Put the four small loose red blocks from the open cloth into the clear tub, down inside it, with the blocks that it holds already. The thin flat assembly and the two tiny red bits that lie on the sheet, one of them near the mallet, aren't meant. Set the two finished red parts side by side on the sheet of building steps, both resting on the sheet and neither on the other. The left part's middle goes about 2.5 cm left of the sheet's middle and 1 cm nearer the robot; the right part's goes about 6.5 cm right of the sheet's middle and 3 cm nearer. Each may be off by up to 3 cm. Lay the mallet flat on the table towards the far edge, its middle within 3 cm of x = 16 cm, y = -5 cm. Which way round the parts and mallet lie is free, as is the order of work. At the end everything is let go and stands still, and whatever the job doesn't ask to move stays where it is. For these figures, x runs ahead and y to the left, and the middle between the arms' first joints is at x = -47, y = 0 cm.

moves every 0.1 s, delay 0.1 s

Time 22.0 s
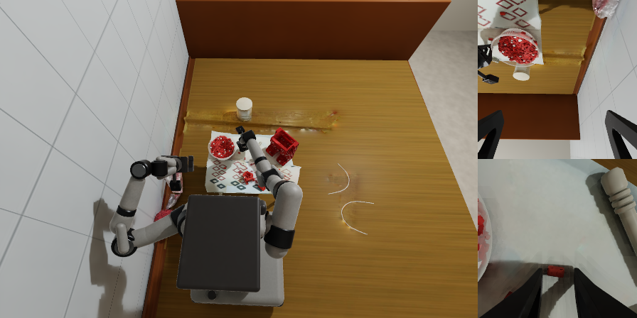C563 R495827437482594528589503545028e526750352 L427742370501583555400501501090e387734282

R498500501500499501472
R499500501500499501473
R499501499500500501486
R500500500500500501488
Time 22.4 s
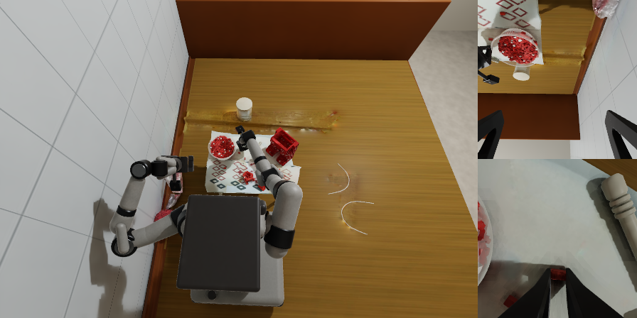C563 R495827438482594529589504546013e526750352 L427742370501583555400501501090e387734282

R499500499500500501488
R499500499500500500488
R500492500
R500485500
R496466500501494499490
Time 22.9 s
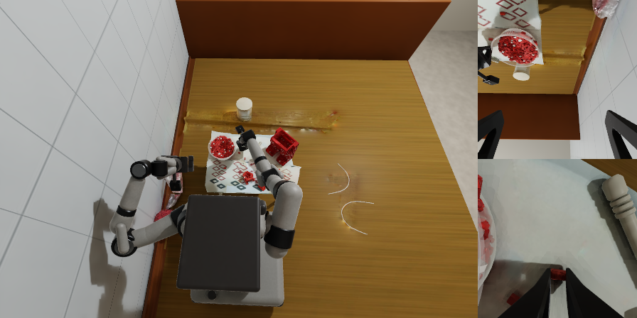C563 R494824438481594529589504546013e527750352 L427742370501583555400501501090e387734282

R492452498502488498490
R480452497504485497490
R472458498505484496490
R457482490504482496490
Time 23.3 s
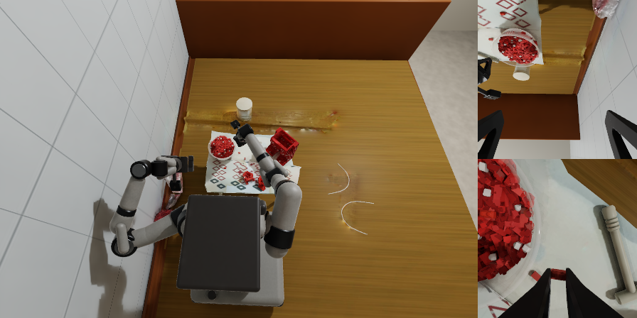C563 R487808436480594528578498562001e530747353 L427742370501583555400501501090e387734282

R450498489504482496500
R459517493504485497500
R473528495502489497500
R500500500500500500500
